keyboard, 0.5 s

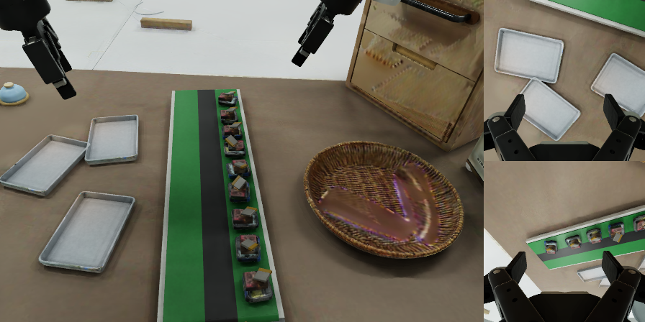R 124 323 699, -41 91 10, -25 0 -97, 88. L -277 320 550, 22 97 10, 39 0 -92, 87. Camera 516, 2 66 75, 100 -3 0

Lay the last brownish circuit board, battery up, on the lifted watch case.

R> x1
